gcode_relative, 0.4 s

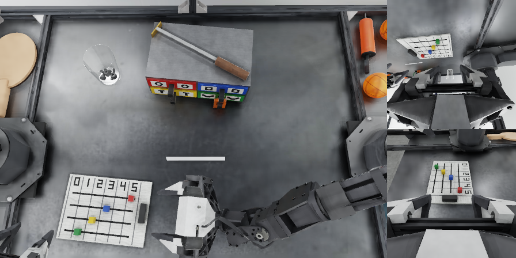R -127 73 94, 8 86 -51, 100 -8 1, 72. L -163 310 121, 58 -11 -80, 19 98 1, 60. Camera -127 -1 688, 29 1 -96, 0 -100 -1

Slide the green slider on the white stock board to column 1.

T1 G91 G1 X-0.6 Y-8.9 Z8.9 A0.0 B0.0 C0.0 S72.3
T2 G91 G1 X0.0 Y-0.1 Z0.0 A0.0 B0.0 C0.0 S59.9
